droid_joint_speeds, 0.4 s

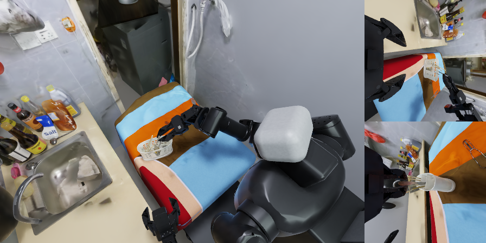R joints -38 0 39 -102 -161 -60 -56, 507 164 207, 28 76 -59, -96 26 -13, 16. L joints 57 7 50 -162 28 50 -33, 263 338 179, 77 -21 -60, -27 -96 -1, 92. Camera 84 341 1032, 44 -34 -83, -61 -79 0

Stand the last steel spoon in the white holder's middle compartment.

[-0.01, -0.03, 0.02, 0.02, -0.09, 0.03, 0.08, 1.00, 0.00, 0.00, 0.00, 0.00, 0.00, 0.00, 0.00, 0.00]
